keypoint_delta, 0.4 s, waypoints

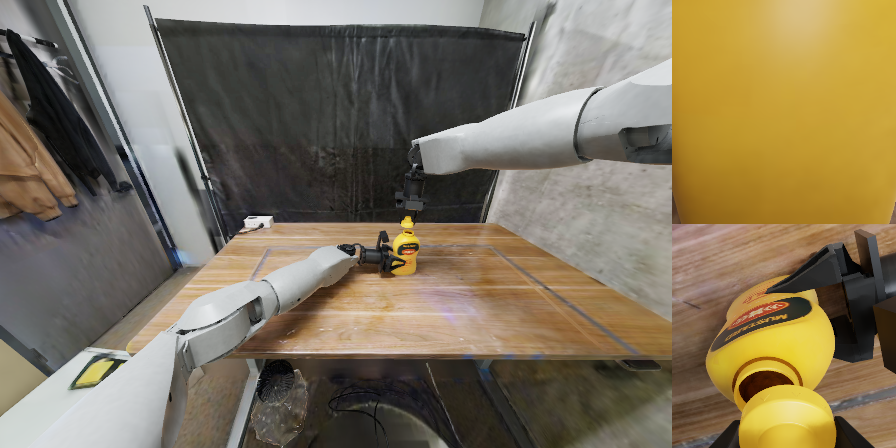R 242 269 575, 0 100 0, -95 0 30, 39. L 248 426 576, 100 10 1, 1 1 -100, 47. Base. Camera 483, 0 44 90, 100 0 0

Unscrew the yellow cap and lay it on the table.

R504488501464500511539500488 L500500500500500543500500457
